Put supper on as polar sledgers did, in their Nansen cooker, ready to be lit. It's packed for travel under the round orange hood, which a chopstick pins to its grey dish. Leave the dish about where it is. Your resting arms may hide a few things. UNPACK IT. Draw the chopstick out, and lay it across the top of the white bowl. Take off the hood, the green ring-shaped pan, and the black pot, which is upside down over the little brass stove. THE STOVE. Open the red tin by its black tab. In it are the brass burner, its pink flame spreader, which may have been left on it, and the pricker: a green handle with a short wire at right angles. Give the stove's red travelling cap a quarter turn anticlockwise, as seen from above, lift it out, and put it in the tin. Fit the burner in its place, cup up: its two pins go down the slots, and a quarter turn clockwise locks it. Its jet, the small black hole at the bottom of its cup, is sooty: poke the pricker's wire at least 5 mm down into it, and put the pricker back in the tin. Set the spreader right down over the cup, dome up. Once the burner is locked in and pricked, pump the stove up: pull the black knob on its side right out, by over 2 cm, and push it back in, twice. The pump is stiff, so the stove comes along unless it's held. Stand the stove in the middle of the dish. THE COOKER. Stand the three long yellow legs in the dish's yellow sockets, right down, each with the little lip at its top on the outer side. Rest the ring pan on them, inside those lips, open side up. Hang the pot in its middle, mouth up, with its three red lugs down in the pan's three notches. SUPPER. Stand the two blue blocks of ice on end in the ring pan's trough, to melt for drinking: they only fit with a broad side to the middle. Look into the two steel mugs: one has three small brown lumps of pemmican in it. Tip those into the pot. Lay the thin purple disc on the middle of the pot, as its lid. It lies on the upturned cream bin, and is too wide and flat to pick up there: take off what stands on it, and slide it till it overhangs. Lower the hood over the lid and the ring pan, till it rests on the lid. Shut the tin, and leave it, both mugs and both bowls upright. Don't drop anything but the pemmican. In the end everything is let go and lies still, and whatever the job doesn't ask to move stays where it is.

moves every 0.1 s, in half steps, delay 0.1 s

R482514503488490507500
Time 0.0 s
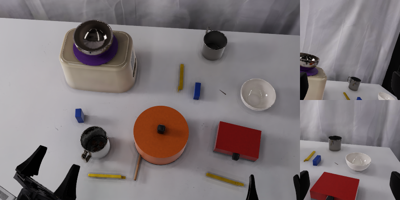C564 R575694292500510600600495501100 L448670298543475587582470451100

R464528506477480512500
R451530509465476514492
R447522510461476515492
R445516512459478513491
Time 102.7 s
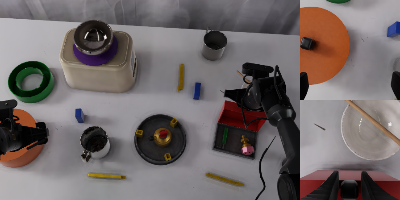C564 R574718353506596528597501476035 L414700322493591541598499518099

R498500494
R498500494
R498500494
R498502494
R498500494
R498500494
R498500494
R500500496
R500500496
R500500496
R500500496
R500500496
R500500496
hold
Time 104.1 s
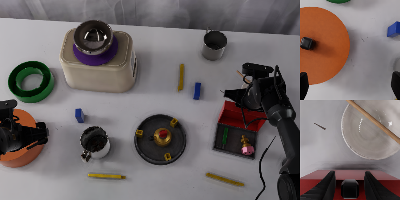C564 R574718353506596528597501475035 L414700322493591541598499518099

hold
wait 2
R499466488
R496432478
R498408470514492501500
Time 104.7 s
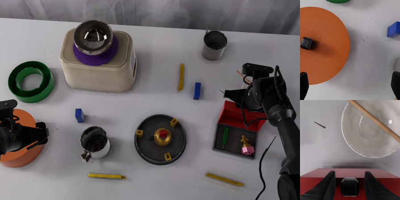C564 R574716351506596526597501475035 L414700322493591541598499518099

R500398468528484502500
R501434462534474500500
R505470456536468498500
R505518458526470496500
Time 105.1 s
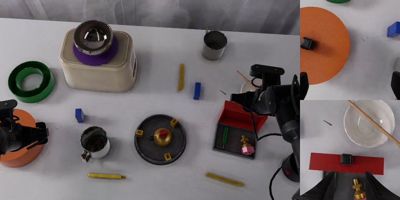C564 R574704343501592539599505485035 L414700322493591541598499518099

R505544462518474495500
R504554470512478493500
R504562476506482494500
R503562484502484494500
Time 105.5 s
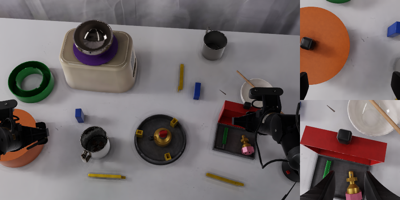C564 R575714335497590543600504498035 L414700322493591541598499518099

R503556490500488496500
R502546496498490496500
R502544498498494498500
R502538500498496498500
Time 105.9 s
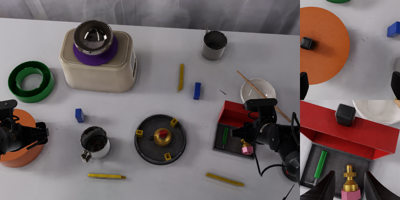C564 R575722333496591540600502504035 L414700322493591541598499518099

R502536502498496498500
R502530502
R502524504498498498500
R502522504
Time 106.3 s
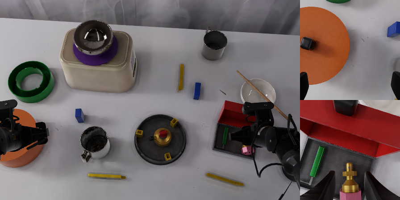C564 R575727332496592538600502505035 L414700322493591541598499518099

R502520504
R502520502500498498500
R502520502
R500514502
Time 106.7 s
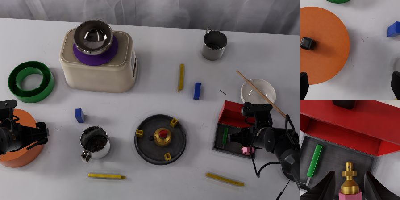C564 R575730331496593537600502505035 L414700322493591541598499518099

R500508504
R500506506
R500504506
R500504506
R500504504
R500504506
R500504504
R500504504
R500504504
R500502506
R500502506
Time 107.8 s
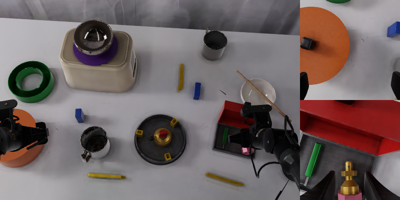C564 R575731331496593537600502505035 L414700322493591541598499518099

R500502504
R500502504
R500502504
R498522506500494502500
R497542508500492504500
R497552508500494502500
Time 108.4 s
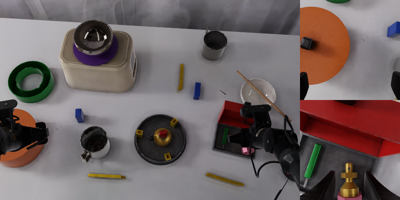C564 R575734332495593537600503507035 L414700322493591541598499518099

R499550510
R501542510
R499534510
R499520508
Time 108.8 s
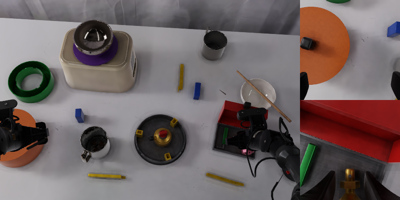C564 R575741333494593536600503508035 L414700322493591541598499518099

R498510504
R498504502
hold
R498502500502500500494
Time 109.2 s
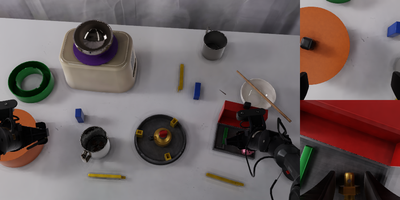C564 R575742334494593537600503508035 L414700322493591541598499518099

R498502500502500500494
R498502500500498500488
R498500500500498500488
R498500500500498500488
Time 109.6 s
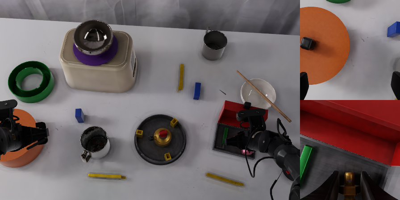C564 R575742334494593537600503508025 L414700322493591541598499518099

R498500500500500500488
R498500500500500500494
R498500502500500500494
R498500504500500500494
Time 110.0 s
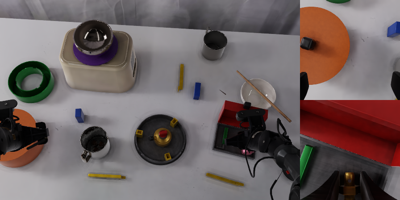C564 R575742334494593537600503508025 L414700322493591541598499518099

R498500506500500500504
R499500508
R497500512
R497500512
R497498512
R497498512
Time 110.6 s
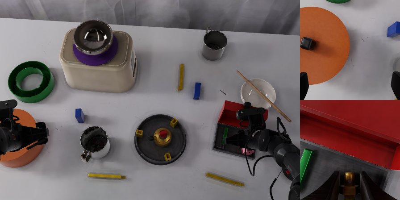C564 R575742335494593537600504507025 L414700322493591541598499518099

R497500512
R497498510
R496498506
R496486502
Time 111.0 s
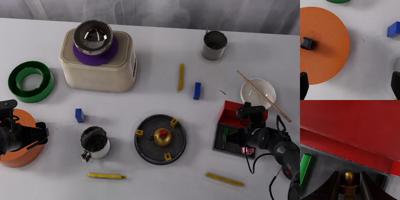C564 R575742336494593537600504507025 L414700322493591541598499518099

R496472502
R496446500
R496420502
R496430506
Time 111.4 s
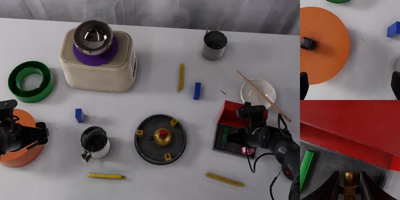C564 R575738335493593535600504507025 L414700322493591541598499518099

R498456506
R498476506
R498482506
R499482508
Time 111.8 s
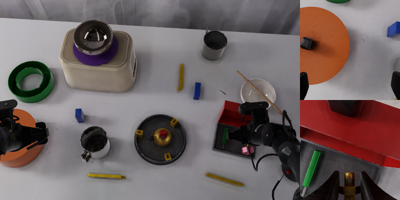C564 R575735335493594535600504507025 L414700322493591541598499518099

R499482510
R499482510
R499482510
R499482510
R499480510506498500500
R499484508
R498490504
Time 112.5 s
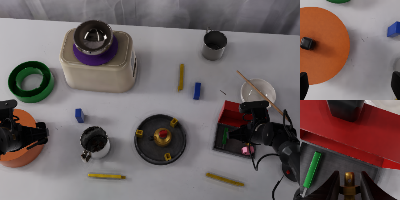C564 R575733336494593536600504508025 L414700322493591541598499518099

R498492502
R498494502
R498494502
R498494502
R498494502
R498494502
R498494502
R498496502
hold
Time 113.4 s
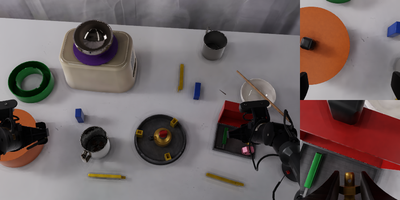C564 R575733336494593537600504508025 L414700322493591541598499518099

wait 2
R483480485498504504500 L527498490501510508494
R468464466499506510500 L555494480501520514494
R463462460497508512500 L561492478501522516500
R447472462493514519500 L560490476503522514494
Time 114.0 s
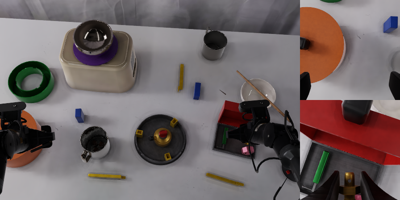C564 R571727333491592538600506507025 L420700320492590542599505509094

R431482465490518527500 L558492472503524514495
R426486467488520529500 L558492470503524514500
R422484469486520531500 L556492470503524514495
R420482469484520531500 L554492472505524512495
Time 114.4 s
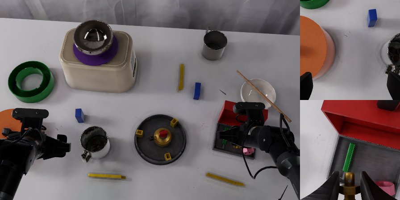C564 R560723329482592535598520498025 L430698317491588546599513493087

R422480473486518529500 L550492474507522512500
R420476475484518529500 L548492475509524509494
R418476478484518531500 L548492473509526509494
R422476477482518529500 L546494475509524509500
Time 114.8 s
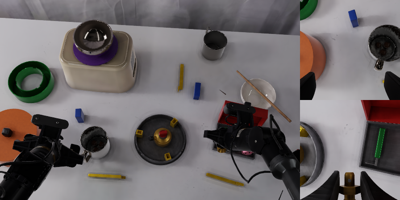C564 R547720324471591530593534487025 L440697313494585552596520478079

R422476477480516529500 L546494475511524509495
R418474476478516528500 L548492475513524507495
R424476477478514526500 L543492477512522505500
R422478475476514526500 L545490479512524505495
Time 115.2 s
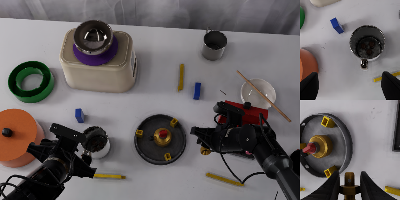C564 R534715321460588524586545477025 L449696310500582558590525465074

R420480475472514526500 L547490477514524505495
R426484477474514524500 L545490479514522505500
R424486475469512522500 L547490479516522505494
R422486473467512522500 L551490478516524503494
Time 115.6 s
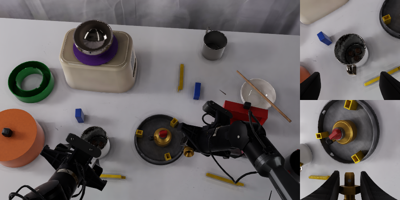C564 R522710318450585517578553466025 L458695306508577564583531453067

R426486475467510520500 L547492479516522503500
R424486475465510520500 L551492478518520503494
R422484473463510519500 L557492478520520503494
R428486475465510516500 L551492480520518503500
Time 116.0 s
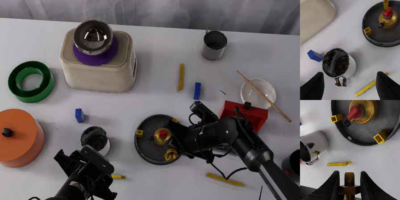C564 R510706314441581507570555454025 L469692302519570569575535444059

R434494476467508514500 L557492478522518500493
R440504478469506514500 L564490476526518500494
R451508481473506510500 L559488480524514498500
R469510488480504507500 L561488480526512496493
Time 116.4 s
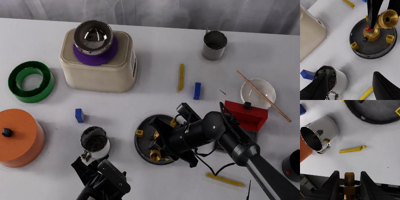C564 R500705311435576498564553444025 L480692298529561574567542439053

R485508493488502503500 L559488482526510494493
R494508494492502501500 L555486482524508494500
R496508496492502501500 L541486487520506495500
R496508496492502501500 L530492504514502495500
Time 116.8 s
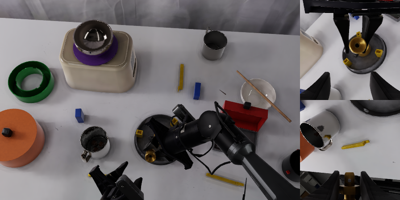C564 R498705311434576497563552442025 L490691294536552578563548439047

R496508496494500500500 L525498514510500495500
R496508496494500500500 L521502519508498495500
R496508496494500500500 L519502517506500496500
R496510496492502501500 L517502517
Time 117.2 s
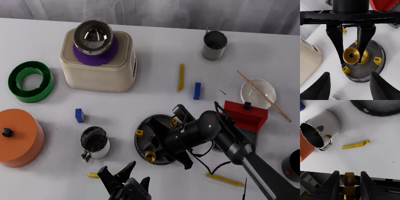C564 R498705311434575497563552442025 L493691296537548579563550440047

R496510496492500501500 L515502515
R498508496 L513504513504500498500
R498506496 L513504513
R498504498 L513502511
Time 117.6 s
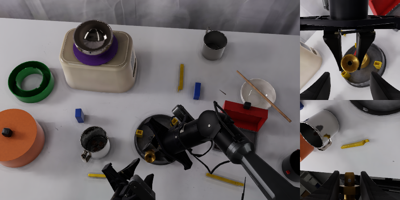C564 R498705310434575496563551442025 L496692298538547580563550440047

R498504498 L507500508
R498506498 L502498506
R498506498 L502496504
R498506498 L500496504
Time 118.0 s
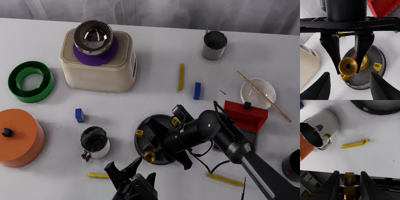C564 R498705310434575496563551442025 L496693298538547580563550440047

R500506498 L500496504
R500506498 L502496504
R498506498 L502496502
R498506498 L500496502
R500506498 L500496504
R498506498 L500496504
R500506498 L500496502
R500506498 L500496502
R498506498 L500496502
R498506498 L500496504
R500506498 L500496504
R500506498 L500496502
R498506498 L500496502
R498506498 L500496502
R500506498 L500496504
R498506498 L500496504
R498506498 L500496502
R500506498 L500496502
R500506498 L500496502
R498506498 L500496504
R498506498 L500496504
R500506498 L500496502
R500506498 L500496502
R498506498 L500496502
R498506498 L500496504
R498506498 L500496504
R500506498 L500496502
R500506498 L507500512504500496500
R500504498 L511504521506502494500
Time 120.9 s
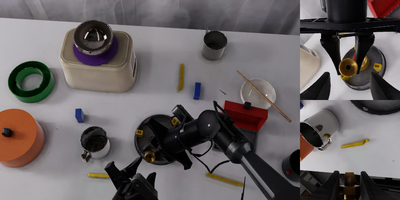C564 R498705310434575495563551441025 L497693299539546580563550441047

R500504498 L514506525506502494500
R500504498 L509506517504502496500
R500504498 L507508514
R500504498 L505508514
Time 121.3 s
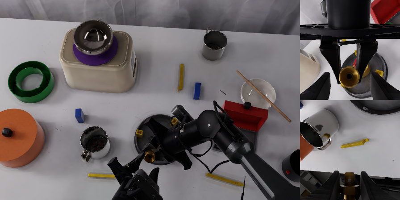C564 R498705310434575495563551441025 L499694302541543580564549441047

R500504498 L505510516
L505510516
L505510516
L503506512
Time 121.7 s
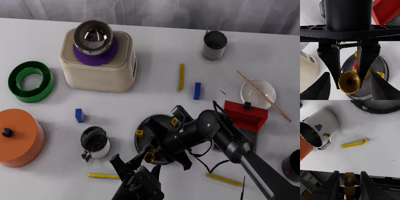C564 R498706310434575495563551441025 L500695304541543580564549441047

L503502508
hold
hold
hold
